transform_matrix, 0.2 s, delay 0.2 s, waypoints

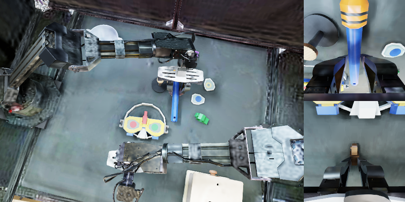R -137 38 17, -15 -4 -99, 8 -100 3, 11. L 137 -55 36, -27 -3 -96, 12 -99 0, 21. Camera -101 -10 727, 26 5 -96, 21 -98 1
right matrix: 0.986 0.077 -0.146 -0.137 0.073 -0.997 -0.036 0.038 -0.148 0.025 -0.989 0.017; gripper: 0.011
left matrix: 0.956 0.123 -0.267 0.137 0.119 -0.992 -0.030 -0.055 -0.269 -0.003 -0.963 0.036; gripper: 0.021

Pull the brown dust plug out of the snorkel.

right matrix: 0.986 0.081 -0.148 -0.137 0.077 -0.997 -0.028 0.039 -0.150 0.016 -0.989 0.018; gripper: 0.030
left matrix: 0.957 0.109 -0.269 0.131 0.105 -0.994 -0.032 -0.057 -0.271 0.002 -0.963 0.038; gripper: 0.000
